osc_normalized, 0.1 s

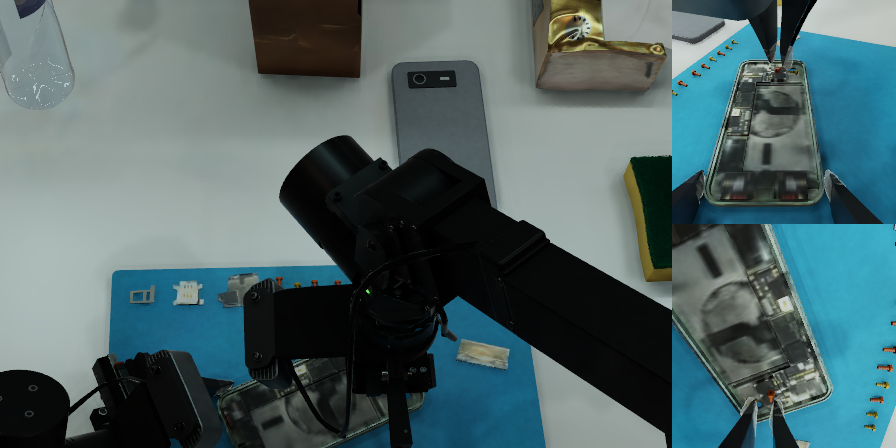R 317 -56 38, 1 1 -100, 100 3 1, 10. L 275 52 12, 38 -83 -41, -91 -41 0, 73. Camera 3 0 860, 47 -2 -88, -1 -100 2

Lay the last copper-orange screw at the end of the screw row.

[0.000, 0.000, -0.021, 0.000, 0.000, 0.000, 0.77, 0.000, 0.000, 0.000, 0.000, 0.000, 0.000, -0.42]
